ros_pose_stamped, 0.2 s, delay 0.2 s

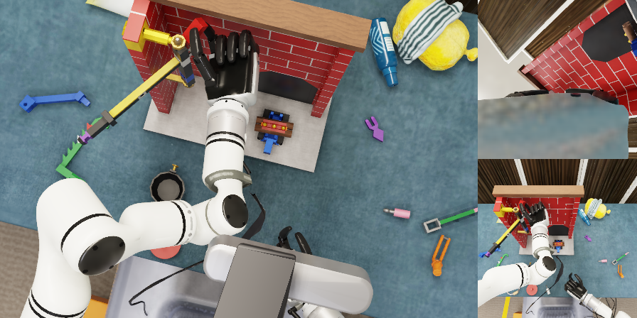R 296 -103 114, 88 9 47, 31 64 -70, 21, tips -13 78 128, -11 123 133, -17 90 80, -35 89 75, -54 94 72. L 547 124 430, 51 78 36, 71 -14 -69, 17, tips 19 76 128, 23 117 134, 24 86 78, 40 87 71, 58 93 65. Camera 195 -17 1360, 17 4 -98, 21 -98 0
right_pose: {position: {x: 0.2965, y: -0.1032, z: 0.1141}, orientation: {x: -0.252, y: 0.447, z: -0.341, w: 0.788}}
right_gripper: {position: 0.0210}
right_thumb: {thumb_x: -0.0130, thumb_y: 0.0782, thumb_z: 0.1276}
right_index: {index_x: -0.0112, index_y: 0.1225, index_z: 0.1332}
right_middle: {middle_x: -0.0171, middle_y: 0.0897, middle_z: 0.0804}
right_ring: {ring_x: -0.0349, ring_y: 0.0890, ring_z: 0.0753}
right_little: {little_x: -0.0540, little_y: 0.0944, little_z: 0.0721}
left_pose: {position: {x: 0.5475, y: 0.1245, z: 0.4302}, orientation: {x: -0.564, y: -0.043, z: -0.502, w: 0.655}}
left_gripper: {position: 0.0169}
left_thumb: {thumb_x: 0.0191, thumb_y: 0.0756, thumb_z: 0.1281}
left_index: {index_x: 0.0233, index_y: 0.1165, index_z: 0.1336}
left_middle: {middle_x: 0.0237, middle_y: 0.0857, middle_z: 0.0785}
left_ring: {ring_x: 0.0405, ring_y: 0.0870, ring_z: 0.0708}
left_little: {little_x: 0.0581, little_y: 0.0935, little_z: 0.0646}

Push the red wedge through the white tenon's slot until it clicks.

right_pose: {position: {x: 0.2963, y: -0.1036, z: 0.1141}, orientation: {x: -0.252, y: 0.447, z: -0.341, w: 0.787}}
right_gripper: {position: 0.0277}
right_thumb: {thumb_x: -0.0130, thumb_y: 0.0784, thumb_z: 0.1275}
right_index: {index_x: -0.0112, index_y: 0.1223, index_z: 0.1331}
right_middle: {middle_x: -0.0172, middle_y: 0.0897, middle_z: 0.0805}
left_pose: {position: {x: 0.5439, y: 0.1253, z: 0.4200}, orientation: {x: -0.566, y: -0.042, z: -0.507, w: 0.649}}
left_gripper: {position: 0.0000}
left_thumb: {thumb_x: 0.0191, thumb_y: 0.0753, thumb_z: 0.1282}
left_index: {index_x: 0.0234, index_y: 0.1173, index_z: 0.1339}
left_ring: {ring_x: 0.0404, ring_y: 0.0870, ring_z: 0.0708}
